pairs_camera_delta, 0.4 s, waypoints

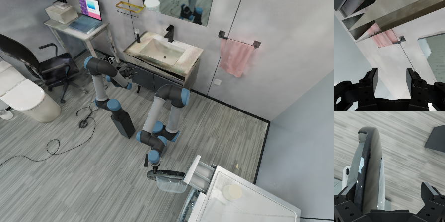R -83 450 1273, 2 53 85, 10 -85 52, 85. L -330 -418 1609, 96 -28 1, -28 -96 2, 40. Camera 1674, 0 -53 -85

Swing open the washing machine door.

R: position x=+26 y=-68 z=+42 rotation rx=+1.1 ry=+2.1 rz=+15.0 grip=-1 | L: position x=+0 y=+0 z=+0 grip=-1
